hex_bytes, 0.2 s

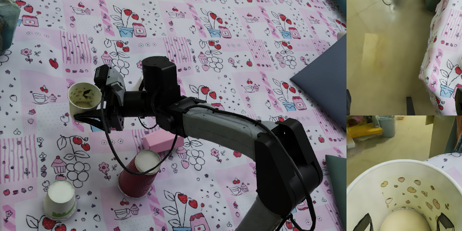R 25 677 456, -92 40 3, 3 1 100, 61. L -169 525 122, -25 89 39, 83 0 56, 98. Camera 846, 27 79 55, 94 -33 0

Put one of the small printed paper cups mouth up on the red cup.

7C77306CF7BF7C780864C800800800800800800000
